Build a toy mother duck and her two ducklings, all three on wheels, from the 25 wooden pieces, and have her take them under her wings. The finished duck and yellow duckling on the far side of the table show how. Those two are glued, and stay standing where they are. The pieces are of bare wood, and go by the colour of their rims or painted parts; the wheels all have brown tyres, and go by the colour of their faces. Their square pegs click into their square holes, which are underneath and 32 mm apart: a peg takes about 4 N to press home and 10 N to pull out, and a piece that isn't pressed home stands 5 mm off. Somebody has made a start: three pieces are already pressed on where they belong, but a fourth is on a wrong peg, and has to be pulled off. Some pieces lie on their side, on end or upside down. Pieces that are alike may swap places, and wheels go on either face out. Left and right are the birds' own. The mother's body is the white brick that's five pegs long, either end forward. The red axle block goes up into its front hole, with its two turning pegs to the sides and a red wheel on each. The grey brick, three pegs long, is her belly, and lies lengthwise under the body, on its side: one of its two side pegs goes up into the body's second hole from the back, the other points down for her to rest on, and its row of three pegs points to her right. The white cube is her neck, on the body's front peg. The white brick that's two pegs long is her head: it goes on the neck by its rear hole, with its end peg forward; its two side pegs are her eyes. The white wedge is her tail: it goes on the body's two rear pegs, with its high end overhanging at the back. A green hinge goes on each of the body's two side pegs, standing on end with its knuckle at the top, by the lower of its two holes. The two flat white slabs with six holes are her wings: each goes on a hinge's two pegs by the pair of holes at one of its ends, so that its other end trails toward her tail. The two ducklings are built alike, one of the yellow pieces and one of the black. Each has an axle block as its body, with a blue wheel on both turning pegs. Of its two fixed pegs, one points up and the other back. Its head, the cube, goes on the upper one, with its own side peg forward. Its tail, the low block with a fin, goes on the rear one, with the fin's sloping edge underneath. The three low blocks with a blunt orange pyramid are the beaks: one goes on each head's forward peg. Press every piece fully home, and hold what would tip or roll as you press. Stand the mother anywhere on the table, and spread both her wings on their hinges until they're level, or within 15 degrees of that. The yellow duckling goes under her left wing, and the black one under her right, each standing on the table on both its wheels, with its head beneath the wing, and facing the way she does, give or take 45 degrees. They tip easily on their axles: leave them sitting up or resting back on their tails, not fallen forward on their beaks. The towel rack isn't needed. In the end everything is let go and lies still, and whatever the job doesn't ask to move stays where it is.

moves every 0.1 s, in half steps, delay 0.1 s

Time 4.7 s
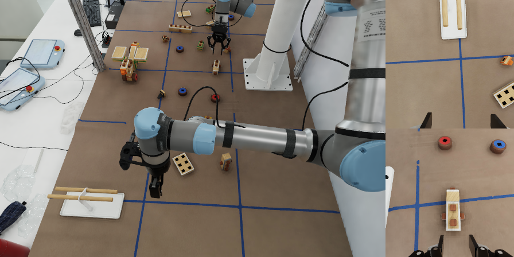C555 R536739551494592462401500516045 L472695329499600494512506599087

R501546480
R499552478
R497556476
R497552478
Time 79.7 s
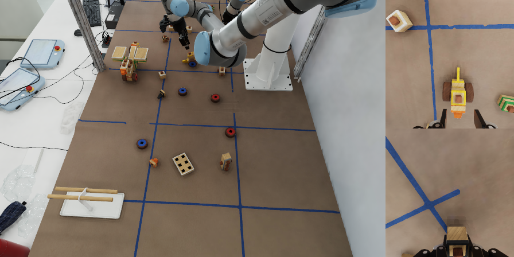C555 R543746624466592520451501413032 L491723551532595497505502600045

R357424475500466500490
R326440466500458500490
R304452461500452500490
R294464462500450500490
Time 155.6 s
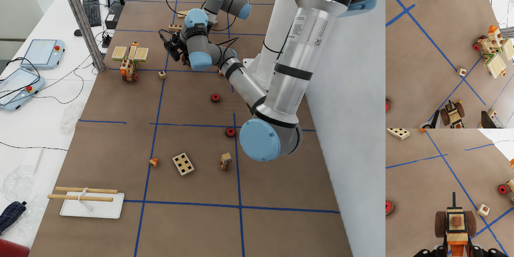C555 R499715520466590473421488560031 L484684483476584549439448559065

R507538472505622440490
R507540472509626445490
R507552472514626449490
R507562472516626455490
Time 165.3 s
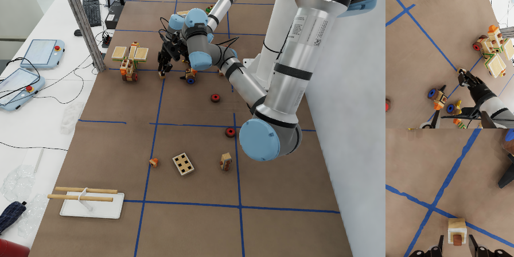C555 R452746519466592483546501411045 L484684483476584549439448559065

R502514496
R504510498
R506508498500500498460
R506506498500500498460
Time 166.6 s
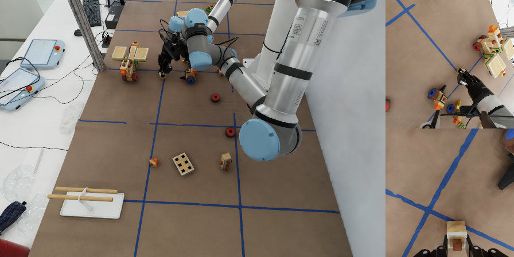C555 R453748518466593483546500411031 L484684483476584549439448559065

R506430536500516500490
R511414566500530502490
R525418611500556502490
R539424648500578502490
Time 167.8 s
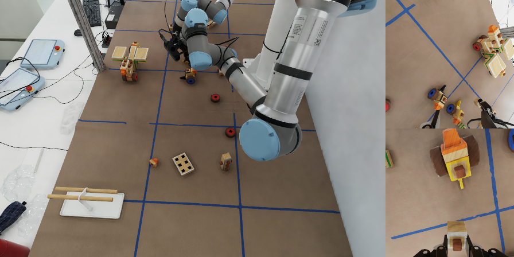C555 R468731564466593515460500408031 L484684483476584549439448559065

R569476717500614502490
R569476715500614502490
R571476715502616502490
R571476715502616500490
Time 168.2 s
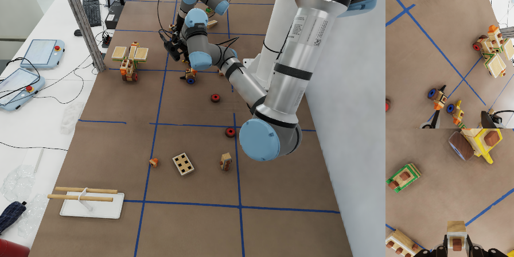C555 R477729590477593529423500437031 L484684483476584549439448559065

R570478713502614500490
R570480709502612500490
R563488691502602502490
R558496673500594502490
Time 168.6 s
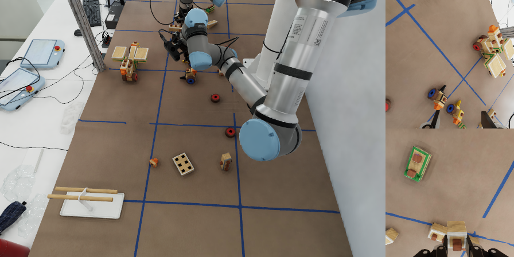C555 R485727615493593537402501479031 L484684483476584549439448559065

R544510632500572502490
R531522597500552502490
R519524561500532500490
R510522538500518500490
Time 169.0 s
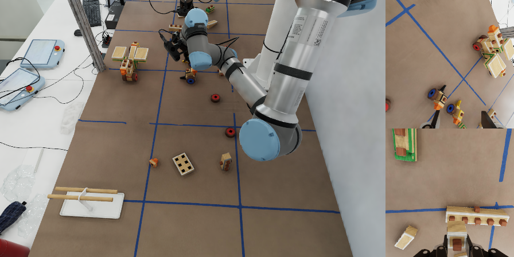C555 R491728631505593538401501512031 L484684483476584549439448559065

R503516524502510500490
R501510514
R498504510
R498500508
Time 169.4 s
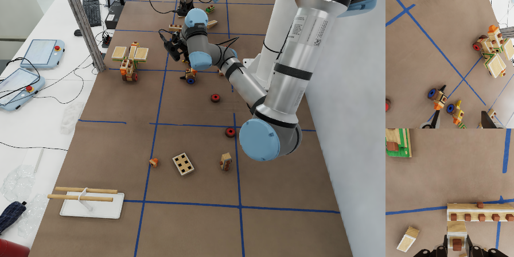C555 R492730634507592537401501517031 L484684483476584549439448559065

R498500506
R498498506
R498498506
R498498504
R498498504
hold
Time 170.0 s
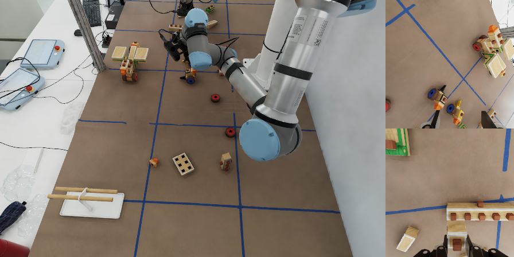C555 R492731635507592538402501518031 L484684483476584549439448559065

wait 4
R502506498
R504514498
R506522496
R508528496
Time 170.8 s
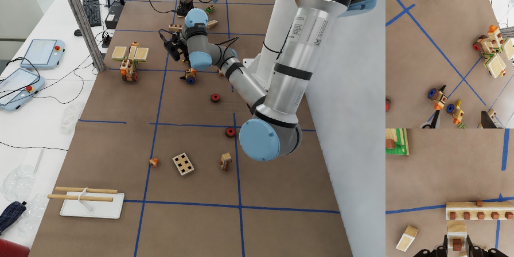C555 R492731635507592538402500518031 L484684483476584549439448559065

R508530496
R508530498500500502490
R506524498
R506520498
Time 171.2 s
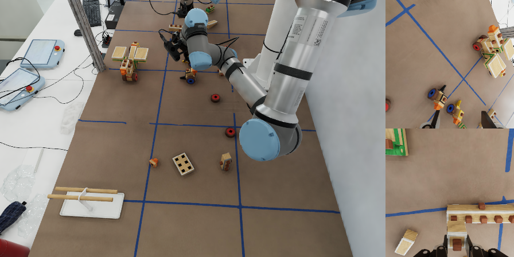C555 R493734635507592538402500518031 L484684483476584549439448559065

R504514498
R504510500
R504508500
R504506500
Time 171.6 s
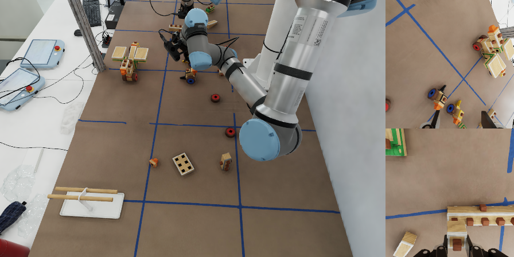C555 R493735635506592538402499518031 L484684483476584549439448559065

R502504500
hold
hold
hold
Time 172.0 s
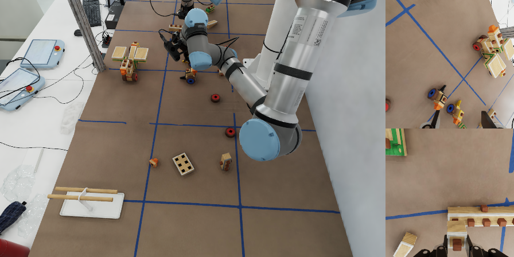C555 R493736635506592538402499518031 L484684483476584549439448559065

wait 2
R500502500
R500504500
R500506500500498500490
R500506500
R500506500
R500506500
R500508500
R500506500
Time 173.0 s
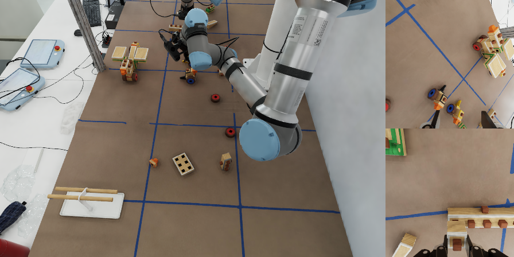C555 R493737634506592538401499517031 L484684483476584549439448559065

R500506500
R500506500
R500504500
R500504500
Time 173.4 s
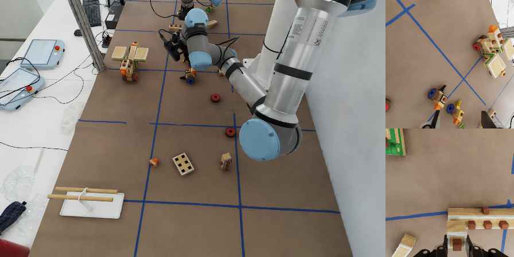C555 R493737635506592538401499517031 L484684483476584549439448559065

R500504500
R500504500
R500506500
R500506500
R500506500
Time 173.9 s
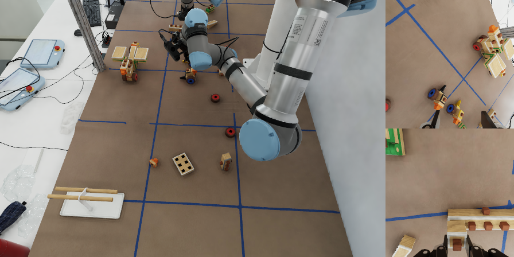C555 R493738634506592538401499517031 L484684483476584549439448559065

R500506500
R500504502
R500504500
R500504500
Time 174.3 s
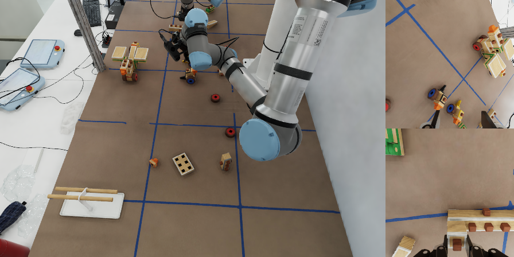C555 R493739634506592538401499517031 L484684483476584549439448559065

R500504500
R500504500
R500504500
R500504500
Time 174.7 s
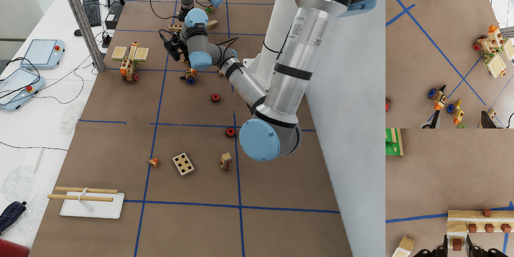C555 R493740635506592538401499517031 L484684483476584549439448559065

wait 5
R500498500
R500496500
R502494500
R502492500
R502492500
R502488500
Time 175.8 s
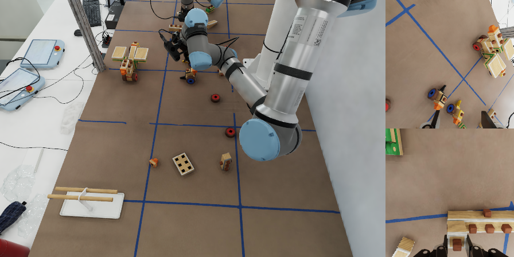C555 R493740635506592538401499517031 L484684483476584549439448559065

R500484500
R502464500
R502446500500502500490
R523424481500524500490
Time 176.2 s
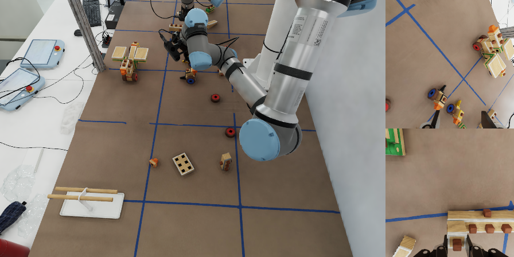C555 R494738634506592538401499517031 L484684483476584549439448559065

R544410462500544500490
R575412432500574500490
R598420409500598502490
R617436394500616502490
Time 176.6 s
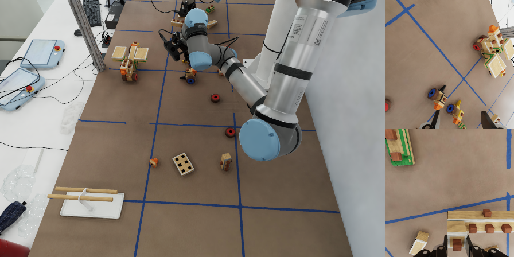C555 R499729630512592537405500532031 L484684483476584549439448559065

R628450384500626502490
R634460377500630500490
R638466375500632500490
R638470375500634500490
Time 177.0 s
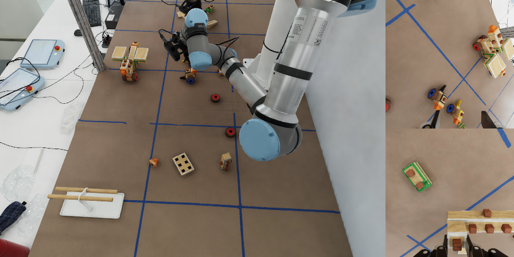C555 R513723617527593526433499574031 L484684483476584549439448559065

R638472375500634498490
R634472377500632498490
R632472379500628498490
R627474386500624498490
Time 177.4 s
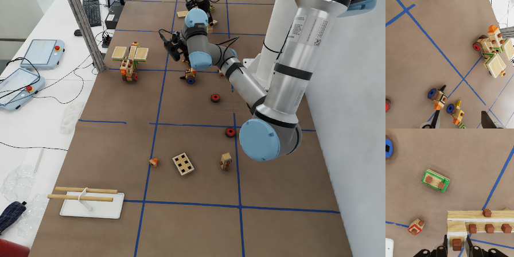C555 R531720600537593505490499599031 L484684483476584549439448559065

R623476390500620498490
R617484394500614498490
R611492398498610498490
R590506418498588498490
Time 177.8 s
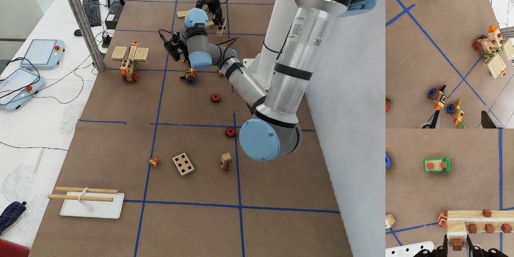C555 R544718589535593489532498595031 L484684483476584549439448559065

R569518439498568498490
R544520460498542498490
R525520477500524500490
R513516489500512500490
